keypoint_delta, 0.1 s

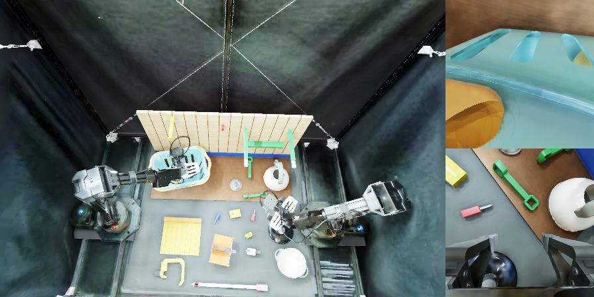R 261 1150 265, -21 86 47, 61 -25 75, 64. L -134 1171 442, 14 90 42, -95 23 -19, 38. Camera 1228, 2 90 44, 100 -2 0

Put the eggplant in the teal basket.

R500500500500500500500500500 L501507503538490508464507493
